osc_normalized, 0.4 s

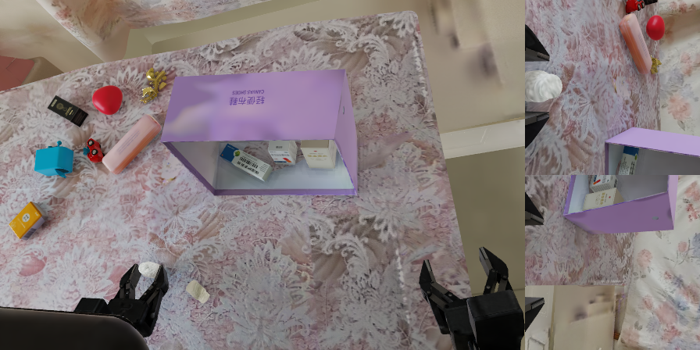R 252 -270 170, 85 23 -47, 26 -96 0, 69. L 223 286 35, 89 0 -45, 0 -100 0, 50. Camera 155 -198 890, 29 28 -91, 8 -96 -27

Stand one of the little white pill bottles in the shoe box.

[0.000, 0.000, 0.000, 0.000, 0.000, 0.000, -0.31, 0.001, 0.003, -0.004, 0.000, 0.000, 0.000, 0.06]
